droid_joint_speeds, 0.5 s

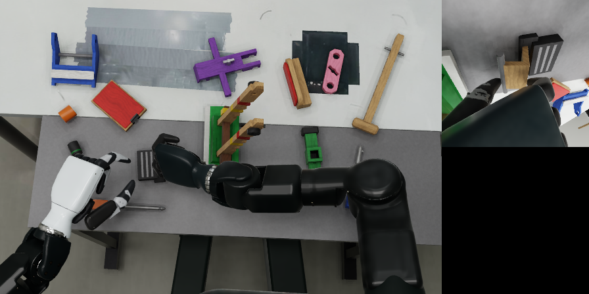R joints -70 -12 92 6 -76 5 17, 413 141 33, 47 28 -84, -11 96 26, 34, tips -11 67 197, -5 118 195, -15 81 136, -37 91 130, -58 103 126. L joints -1 56 -29 -29 12 12 19, 356 205 120, 33 -89 -32, 88 17 43, 32, tips 17 56 192, 26 140 188, 33 95 136, 54 101 128, 77 112 122. Camera 129 26 1140, 26 1 -96, 3 -100 0

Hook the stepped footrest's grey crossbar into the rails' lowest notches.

[0.19, -0.12, -0.25, -0.11, 0.24, 0.17, -0.19, 1.00, 0.000, 0.000, 0.000, 0.000, 0.000, 0.000, 0.000, 0.000, 0.000, 0.000, 0.000, 0.000, 0.000, 0.000, 0.000, 0.00, 0.00, 0.00, 0.00, 0.00, 0.00, 0.00, 0.62, 0.000, 0.000, 0.000, 0.000, 0.000, 0.000, 0.000, 0.000, 0.000, 0.000, 0.000, 0.000, 0.000, 0.000, 0.000]
